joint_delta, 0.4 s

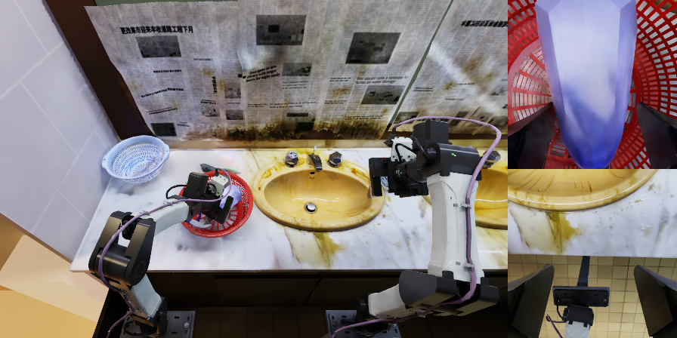R joints -11 85 110 -87 -6 -10, 276 -352 306, 48 2 -88, 2 -100 -1, 87. L joints -17 98 54 -5 17 12, 376 150 50, 51 -47 -72, -60 -79 9, 87. Camera -129 30 888, 65 -1 -76, -1 -100 1

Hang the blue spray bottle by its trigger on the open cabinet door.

L497507523505478483500
